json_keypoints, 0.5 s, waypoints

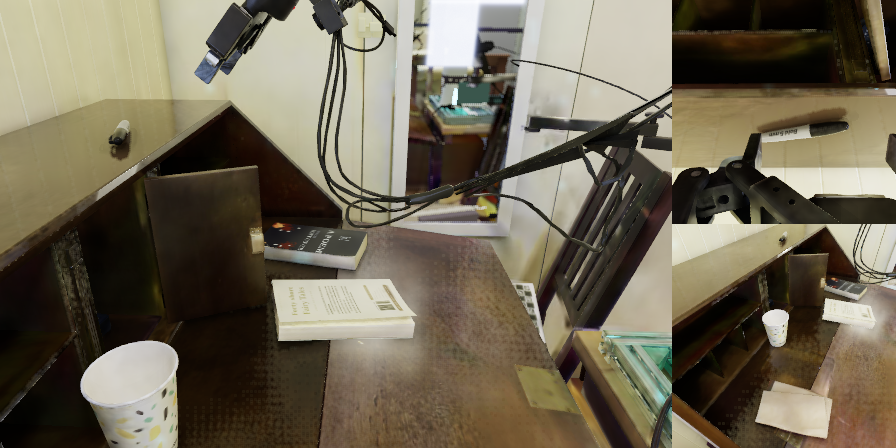R 665 -273 345, 63 1 -78, -1 100 0, 88. Camera 443 396 428, 7 -91 -41, -100 -8 0
{"arm": {"points": [589.7, -274.2, 438.2, 665.6, -327.3, 344.8, 664.7, -219.5, 345.0]}}

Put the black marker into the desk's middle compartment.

{"arm": {"points": [596.7, -275.1, 431.5, 673.0, -327.7, 338.2, 671.0, -219.9, 337.9]}}
